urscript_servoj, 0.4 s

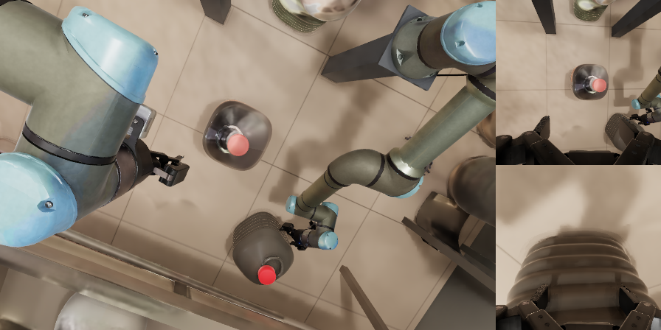R joints -86 36 10 -165 -106 32, -818 -430 161, -49 23 -84, -50 -86 6, 88. L joints 267 -95 101 -96 -84 -3, -461 170 988, 0 -12 -99, 0 -99 12, 87. Camera -314 85 1531, -18 -14 -97, 43 -90 5
servoj([-1.4959, 0.6258, 0.1797, -2.8864, -1.8523, 0.5670]) # right
rq_move(0) # right
servoj([4.6518, -1.6591, 1.7548, -1.6696, -1.4630, -0.0478]) # left
rq_move(2) # left

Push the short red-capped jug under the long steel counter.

servoj([-1.4931, 0.6279, 0.1805, -2.8864, -1.8528, 0.5676]) # right
